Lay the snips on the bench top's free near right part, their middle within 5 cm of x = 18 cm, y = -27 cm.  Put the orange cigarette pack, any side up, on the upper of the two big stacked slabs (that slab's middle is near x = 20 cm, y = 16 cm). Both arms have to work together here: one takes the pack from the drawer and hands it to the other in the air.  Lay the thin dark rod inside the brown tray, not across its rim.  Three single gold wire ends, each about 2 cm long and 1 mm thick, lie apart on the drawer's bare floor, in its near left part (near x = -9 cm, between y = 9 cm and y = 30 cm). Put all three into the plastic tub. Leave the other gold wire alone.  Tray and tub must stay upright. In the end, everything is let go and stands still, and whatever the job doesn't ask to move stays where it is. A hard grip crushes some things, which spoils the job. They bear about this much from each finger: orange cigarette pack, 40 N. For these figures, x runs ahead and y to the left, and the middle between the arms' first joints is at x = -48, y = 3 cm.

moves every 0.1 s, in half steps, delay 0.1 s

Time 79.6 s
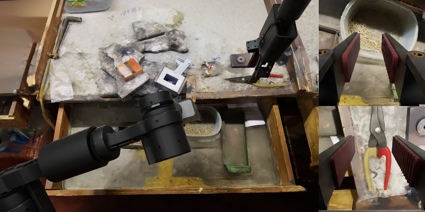C563 R564651350500600506509494599047e594585275 L516669319523593530594471518028e426611260

hold
hold
hold
hold
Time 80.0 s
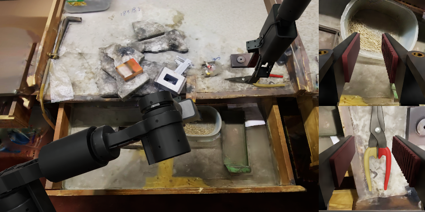C563 R564651350500600506509494599047e594585275 L516669319523593530594471519028e426611260

hold
hold
hold
hold
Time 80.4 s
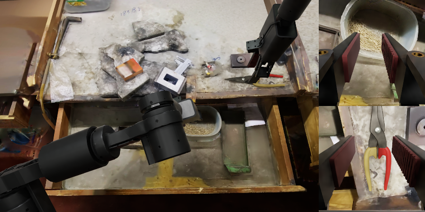C563 R564651350500600506509494599047e594585275 L516669319523593530594471519028e426611260

hold
hold
hold
hold
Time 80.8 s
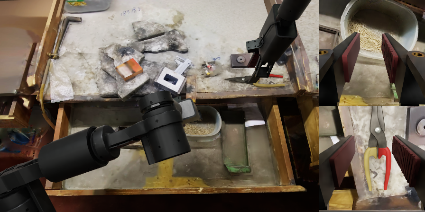C563 R564651350500600506509494599047e594585275 L516669319523593530594471519028e426611260

done
